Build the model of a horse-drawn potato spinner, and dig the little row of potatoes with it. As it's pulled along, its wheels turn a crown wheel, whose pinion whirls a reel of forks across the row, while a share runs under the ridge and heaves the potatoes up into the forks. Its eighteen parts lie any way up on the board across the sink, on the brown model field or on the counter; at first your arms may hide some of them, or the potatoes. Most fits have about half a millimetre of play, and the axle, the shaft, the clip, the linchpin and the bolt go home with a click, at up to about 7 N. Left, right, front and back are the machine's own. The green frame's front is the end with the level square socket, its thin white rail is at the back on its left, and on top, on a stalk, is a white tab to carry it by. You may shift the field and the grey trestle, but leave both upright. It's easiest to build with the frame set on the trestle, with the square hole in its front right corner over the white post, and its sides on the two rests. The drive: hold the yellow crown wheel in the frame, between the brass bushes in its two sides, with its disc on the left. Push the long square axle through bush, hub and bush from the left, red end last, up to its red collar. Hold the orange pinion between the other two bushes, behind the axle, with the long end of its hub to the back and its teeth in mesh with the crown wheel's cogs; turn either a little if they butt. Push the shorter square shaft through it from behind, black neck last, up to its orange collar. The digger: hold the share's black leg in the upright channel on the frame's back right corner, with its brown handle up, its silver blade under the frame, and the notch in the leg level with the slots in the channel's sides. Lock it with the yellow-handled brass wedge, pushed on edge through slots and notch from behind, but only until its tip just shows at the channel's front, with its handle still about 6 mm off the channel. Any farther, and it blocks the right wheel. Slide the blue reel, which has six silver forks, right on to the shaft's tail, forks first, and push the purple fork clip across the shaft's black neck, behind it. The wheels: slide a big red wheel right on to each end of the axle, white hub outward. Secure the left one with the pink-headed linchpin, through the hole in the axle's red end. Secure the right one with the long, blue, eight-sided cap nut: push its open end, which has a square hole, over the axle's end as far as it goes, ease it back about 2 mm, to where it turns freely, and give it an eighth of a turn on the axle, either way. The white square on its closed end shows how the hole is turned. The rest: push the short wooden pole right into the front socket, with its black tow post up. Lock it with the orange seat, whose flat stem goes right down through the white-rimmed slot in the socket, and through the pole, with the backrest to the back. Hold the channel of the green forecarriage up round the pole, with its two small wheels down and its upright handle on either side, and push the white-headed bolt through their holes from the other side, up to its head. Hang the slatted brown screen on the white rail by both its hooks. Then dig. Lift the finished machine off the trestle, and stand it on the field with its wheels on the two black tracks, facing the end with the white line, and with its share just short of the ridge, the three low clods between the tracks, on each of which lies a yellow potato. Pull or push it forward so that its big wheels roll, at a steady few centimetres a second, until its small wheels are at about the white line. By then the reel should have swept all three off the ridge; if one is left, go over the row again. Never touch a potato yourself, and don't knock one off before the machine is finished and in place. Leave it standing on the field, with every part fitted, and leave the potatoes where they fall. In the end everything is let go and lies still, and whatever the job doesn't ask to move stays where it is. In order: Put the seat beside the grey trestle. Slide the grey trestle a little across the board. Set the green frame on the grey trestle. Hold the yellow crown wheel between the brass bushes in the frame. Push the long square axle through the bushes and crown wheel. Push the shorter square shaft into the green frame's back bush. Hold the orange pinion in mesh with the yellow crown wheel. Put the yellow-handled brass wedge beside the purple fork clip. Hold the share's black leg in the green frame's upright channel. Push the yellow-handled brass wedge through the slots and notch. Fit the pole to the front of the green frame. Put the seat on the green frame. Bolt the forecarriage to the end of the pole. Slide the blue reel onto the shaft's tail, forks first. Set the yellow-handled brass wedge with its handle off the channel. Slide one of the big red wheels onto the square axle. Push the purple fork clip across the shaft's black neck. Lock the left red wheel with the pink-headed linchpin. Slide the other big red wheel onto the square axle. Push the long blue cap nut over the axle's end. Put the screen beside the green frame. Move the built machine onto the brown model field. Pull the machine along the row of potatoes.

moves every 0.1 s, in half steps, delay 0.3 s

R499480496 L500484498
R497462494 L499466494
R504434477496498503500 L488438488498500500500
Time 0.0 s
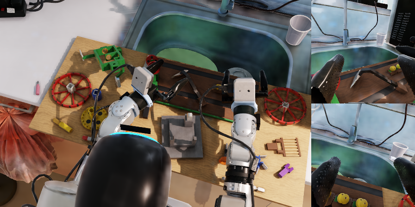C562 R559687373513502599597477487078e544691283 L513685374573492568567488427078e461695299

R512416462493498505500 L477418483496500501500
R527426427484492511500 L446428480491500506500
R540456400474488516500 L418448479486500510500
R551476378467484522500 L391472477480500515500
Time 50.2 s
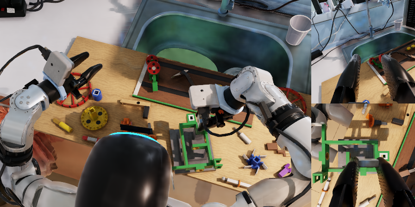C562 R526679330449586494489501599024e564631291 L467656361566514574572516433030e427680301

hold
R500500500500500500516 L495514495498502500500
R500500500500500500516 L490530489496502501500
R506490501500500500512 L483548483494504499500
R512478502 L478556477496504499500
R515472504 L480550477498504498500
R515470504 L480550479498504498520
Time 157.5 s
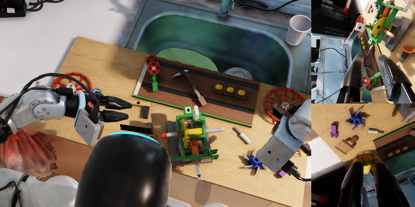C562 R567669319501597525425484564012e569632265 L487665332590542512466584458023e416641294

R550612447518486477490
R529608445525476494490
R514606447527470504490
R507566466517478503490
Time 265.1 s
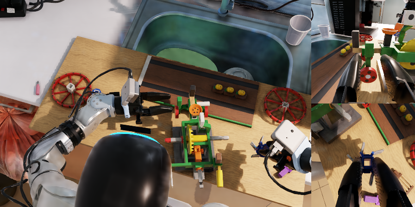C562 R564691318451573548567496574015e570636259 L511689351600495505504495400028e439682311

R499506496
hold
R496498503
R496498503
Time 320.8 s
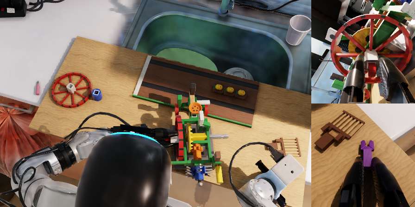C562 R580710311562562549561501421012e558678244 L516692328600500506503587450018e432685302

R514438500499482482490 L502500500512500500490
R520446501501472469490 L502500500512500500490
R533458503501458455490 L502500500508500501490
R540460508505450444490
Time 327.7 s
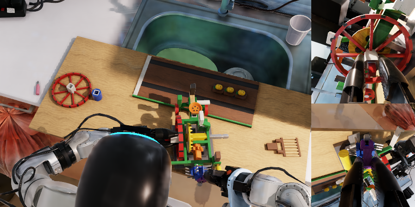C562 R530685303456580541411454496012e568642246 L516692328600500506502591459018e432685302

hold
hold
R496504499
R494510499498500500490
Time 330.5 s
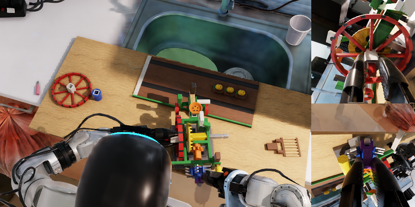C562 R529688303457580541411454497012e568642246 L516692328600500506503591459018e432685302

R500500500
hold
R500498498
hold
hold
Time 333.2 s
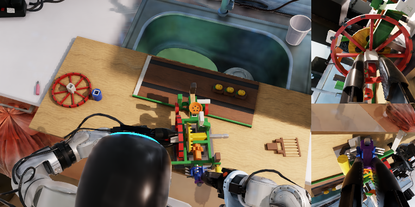C562 R529688303457580541411455496012e568642246 L516692328600500506503591459018e432685302

R496506488494496501490
R496506488498498500490
R496506487502500502490
R496506487506502501490
R496504487506502499490
R496504488
R496504490
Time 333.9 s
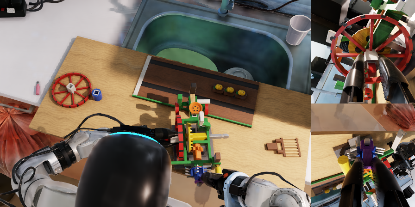C562 R529688302457579544411454497012e568643245 L516692328600500506503591459018e432685302

R496506490
R496506490
R496504490
R496504490
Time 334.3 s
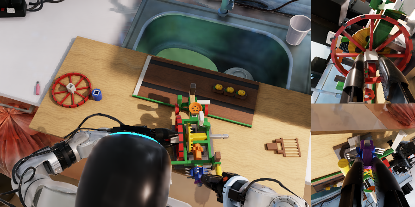C562 R529688302458578547411454497012e567644242 L516692328600500506502591459018e432685302

R496504490
R496504490
R497502494498498500490
R500500498500500500490
R500500498500500500514 L502500500498500500516
R500500498500500500509 L502500500498500500516
R500500500500500500506 L502500500498500500512
R503498506
R503498506
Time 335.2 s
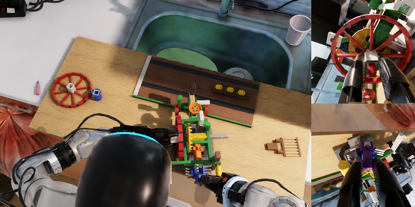C562 R529688301458578546411454496017e567645242 L516692328600500506502591459025e432685302

R503498506
R503498504
R506492499 L490496500
R509486492 L479494497
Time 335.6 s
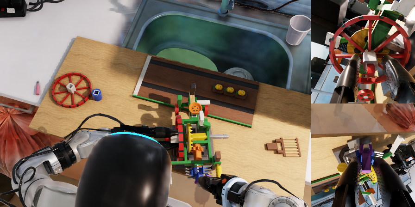C562 R529688301458578546411454496020e567645241 L516693328600501505502591459031e432685302

R522472488506500501500 L457490497497496496500
R533462489510500500500 L440488506495488497500
R558464509525504504500 L434480531487470492500
R577470526540508508500 L438472555478456487500
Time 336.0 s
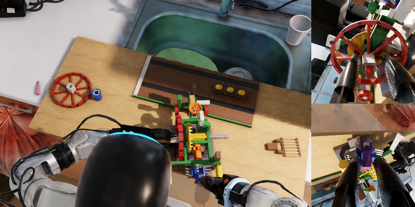C562 R529687301458578546411454496020e566645240 L515692326600500504501591458032e431684301

R596488551550514510500e486626512 L441470585467438485500
R599504563549514512500e489636546 L442472601463428484500
R580520582531516513500 L441474607459424484500
R566534593510518514500 L437476608457424487500
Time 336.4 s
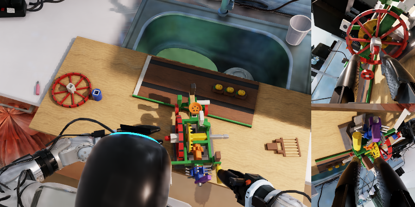C562 R540679304457563564413451490020e562656236 L504690331598497522513585450032e424681295

R542534611501518516500 L419484598454426489519
R532532622497520519500 L403492589450428490519
R519526618488518516500 L382502574443434489509
R512520610484516513500 L367504564440438490500
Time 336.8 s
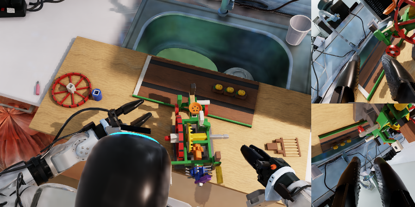C562 R552680317458544579417446486020e562673245 L496685346582498557542571443032e422680291

R486486577472508505500 L355506558437440488500
R468460550463500496500 L353502554439440488500
R469462519473496496500 L351506553437440486500
R482484503486496500500 L348506551437438486500e498462539
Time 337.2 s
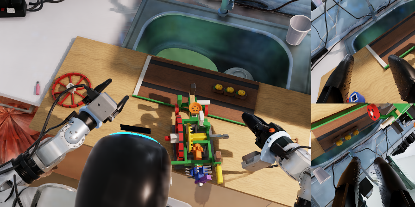C562 R556684341463545582422437499020e567673263 L475685361551520583572543445050e419676290

R493496497 L350522537437438486500e503466542
R500488502 L349540521435436488500
R500484502 L352566500434436491500
R500486502 L356584485434434491500
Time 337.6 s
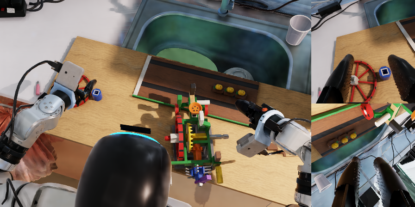C562 R552681345463557573421439508020e570667272 L452686370526548584591518462050e417669295

R498486502 L364594474436438492500
R498488502 L372588472440440494500
R500492502 L409562474459460499500
R500496502 L442536477478478504500
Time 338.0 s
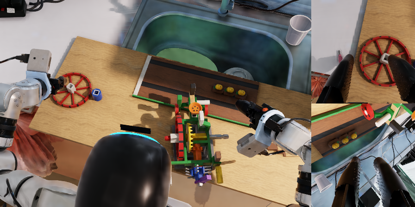C562 R552680345463557573421439507020e570666272 L429697372504575566600501493050e419665302

L469514483491492506500
L478498491497494505500
L479496493499494504500
L483494495499496504500
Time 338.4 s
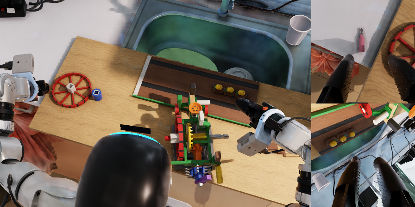C562 R552679345463556574421439506020e570666272 L418706369496587549599498513050e422663307

L486494498
L489496498
L494498499
hold
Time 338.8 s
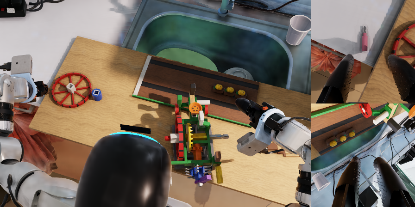C562 R552679345463556574421439506020e570666272 L417706368494588547599499514050e422663307

hold
L498504502500500500482
L497508505502500500482
L496518511502502500491
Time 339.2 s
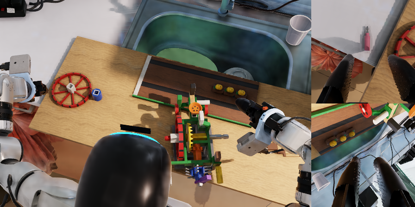C562 R552679345463556574421439506020e570666272 L416706368493588547599500515050e422662307

L497526517
L495530517
L496528515
L496524513
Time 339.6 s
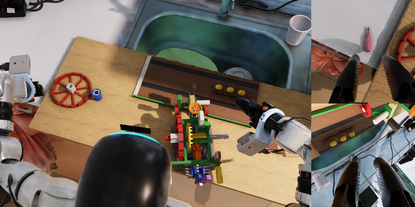C562 R552679345463556574421439506020e570666272 L415708369493588548599500514033e422663307

L499518508
L499516508
L502516510
L502518510
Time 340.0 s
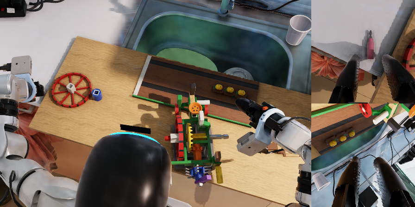C562 R552679345463556574421439506020e570666272 L414712371493588548599500514033e424663310

L502518510
L501512506
L503506504500502502468
L505502503500502500468
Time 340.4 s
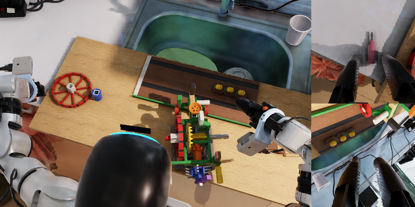C562 R552679345463556574421439506020e570666272 L414714373493588548599500514033e426664311

L505502503500502500483
L502504502500502500492
L504504501500502500492
L504502501500502500492
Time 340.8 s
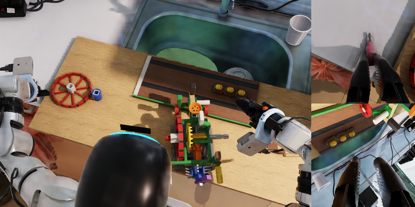C562 R552679345463556574421439506020e570666272 L414715373493588548599500515009e427664312

hold
hold
hold
hold
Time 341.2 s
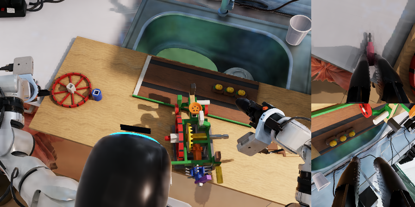C562 R552679345463556574421439506020e570666272 L414715374493587548599500514009e427664312

hold
hold
L502502500500500500514
L502502500500500500510
L502500500500500500506
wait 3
L500504500
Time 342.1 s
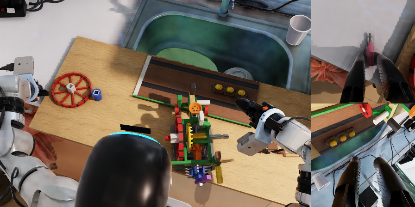C562 R552679345463556574421439506020e570666272 L414715374493587548599501513018e427664312

L498508502
L498508502
L498506500
L497506496498500502483
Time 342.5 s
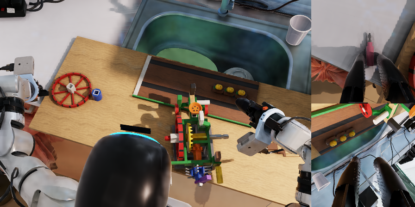C562 R552679345463556574421439506020e570666272 L414715374493587548599500514018e427664312

L497506496496500503483
L495506495496498503493
L495508493496498503493
L495506495498500502493
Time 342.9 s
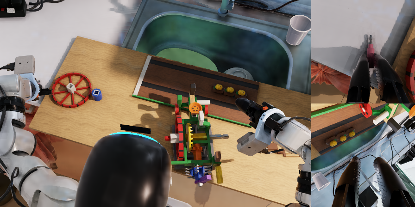C562 R552679345463556574421440506020e570666272 L415715375495587549599499513009e427664312

L495506495
L495506495
L495506495
L495506493
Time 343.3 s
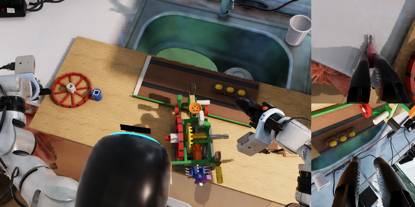C562 R552679345463556574421440506020e570666272 L415715375494587549599499513009e427664313

L495506493
L495506495
L495506495
L495506493
L495506493
L495506495
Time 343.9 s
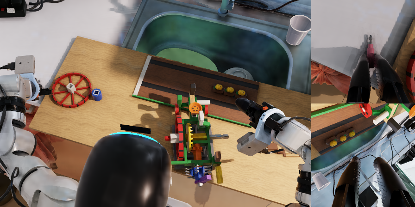C562 R552679345463556574421440506020e570666272 L415715375494587550599499513009e427664312

L495506495
L495506493
L495506493
L497506494
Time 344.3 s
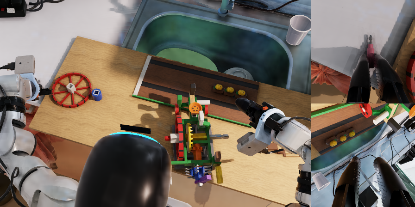C562 R552679345463556574421440506020e570666272 L415715375494587550599499513009e427664312

L495506495
L495506493
L495494493
L497480494
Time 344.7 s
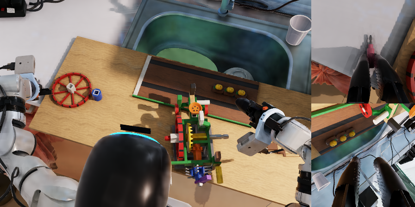C562 R552679345463556574421440506020e570666272 L415715375494587550599499513009e427664312

L499456494500502502493
L504432499507504503493
L521428505526518512493
L539444502539532518493
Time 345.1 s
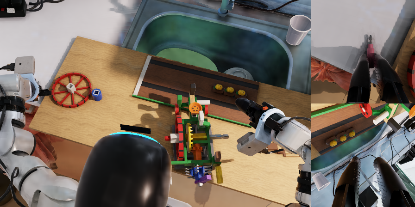C562 R552679345463556574421440506020e570666272 L414714373493588547599501513009e426664311

L560446506556546523493
L574432520569552525493
L579426522573556527493
L578424520576556528493
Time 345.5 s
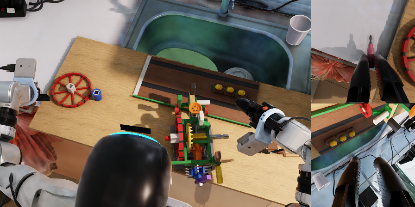C562 R552679345463556574421440506020e570666272 L415710370491585552600508504009e421664305

L577420512576558532493
L580420503574560532493
L584422492570562533493
L587428486567562536493
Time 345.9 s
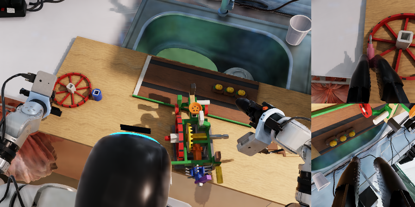C562 R552679345463556574421440506020e570666272 L428705369503558581592529476009e415667290

L589438477563562536493
L589444473561562537493
L584454468559560537493
L581460464555560540493
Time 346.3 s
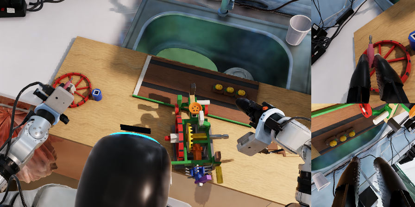C562 R552679345463556574421440506020e570666272 L440696368522531592575555463009e414668283

L583466462552560542493
L581474460548558547493
L578480457545556551493
L576484455543556554493
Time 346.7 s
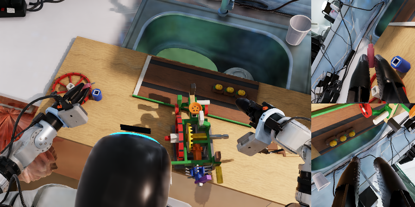C562 R552679345463556574421440506020e570666272 L457687362555506583542584466009e414669284

L576484455543554554493
L578486455543556554493
L576490455541554554493
L574494455539552554493
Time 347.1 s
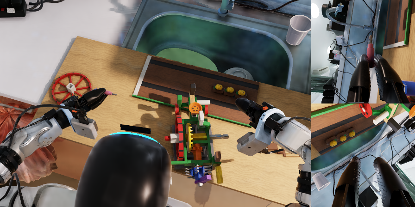C562 R552679345463556574421440506020e570666272 L470684356577505564509598481009e415668288

L572498456538550557493
L570500458538548559493
L568504456538548559493
L566506457538548561493
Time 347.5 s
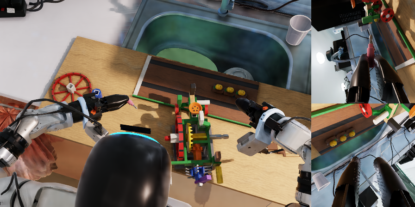C562 R552679345463556574421440506020e570666272 L486681348591522535472595515009e417665297

L562510459536544559493
L560512460534542557493
L551522465524530545493
L543526469515520532493
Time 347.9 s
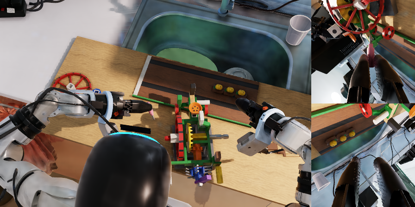C562 R552679345463556574421440506020e570666272 L500679341587547517451572550009e424663309

L521520482505508515493
L509504494
L500496502
L500492502
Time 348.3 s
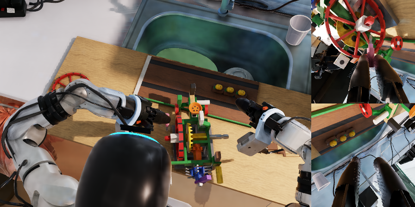C562 R552679345463556574421440506020e570666272 L509683335575566510447550569009e434660318

L500490502
L500490502
L503490504
L500492502
L500496500
hold
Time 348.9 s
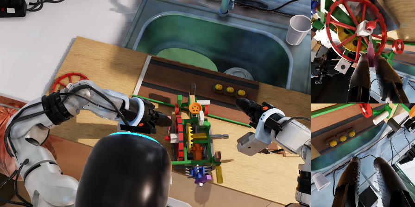C562 R552679345463556574421440506020e570666272 L510684334574567510447549569009e435660319

hold
hold
L500504498
L501508496502500500493
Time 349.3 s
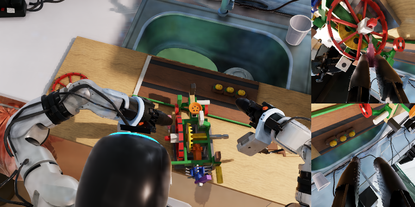C562 R552679345463556574421440506020e570666272 L510683334574566510447549569009e435660319

L501512494
L501512494
L501508496
L502504500
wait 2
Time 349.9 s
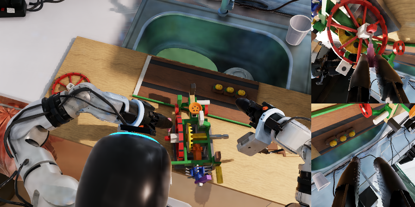C562 R552679345463556574421440506020e570666272 L510685333574566510447549569009e434661319

hold
hold
L502502500
L502504498
L499504496
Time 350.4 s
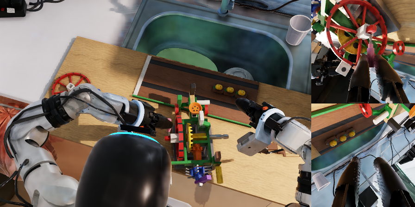C562 R552679345463556574421440506020e570666272 L510685333574566510447548570009e434662318

L499504494
L499504496
L500504498
L500504498
